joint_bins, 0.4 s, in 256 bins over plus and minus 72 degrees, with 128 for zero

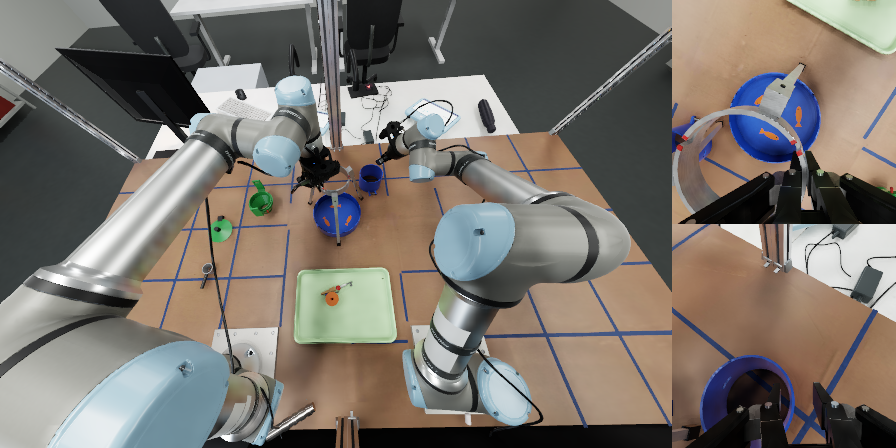R joints 86 -53 83 -145 -69 -37, 804 -205 127, 40 31 -86, 61 -79 0, 32. L joints -107 -110 -76 -85 88 -226, 566 57 271, -4 -4 -100, -48 88 -1, 6. Camera 182 -19 813, 41 4 -91, -2 -100 -5

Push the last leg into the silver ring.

128 128 128 128 128 128 92 128 128 128 128 127 128 82
